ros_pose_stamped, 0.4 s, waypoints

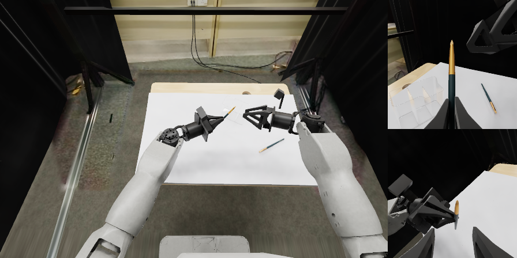R 562 -136 242, 35 92 -16, 74 -38 -56, 41. L 569 -45 195, 42 -91 -2, -91 -42 0, 6. Camera 160 62 819, 51 0 -86, 0 -100 0
right_pose: {position: {x: 0.5621, y: -0.1360, z: 0.2418}, orientation: {x: -0.727, y: -0.226, z: -0.401, w: 0.510}}
right_gripper: {position: 0.0406}
left_pose: {position: {x: 0.5691, y: -0.0453, z: 0.1945}, orientation: {x: 0.603, y: -0.384, z: 0.590, w: 0.375}}
left_gripper: {position: 0.0063}

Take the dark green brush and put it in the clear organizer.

right_pose: {position: {x: 0.5616, y: -0.1347, z: 0.2401}, orientation: {x: -0.729, y: -0.229, z: -0.397, w: 0.508}}
right_gripper: {position: 0.0403}
left_pose: {position: {x: 0.5680, y: -0.0465, z: 0.1946}, orientation: {x: 0.604, y: -0.384, z: 0.588, w: 0.377}}
left_gripper: {position: 0.0000}
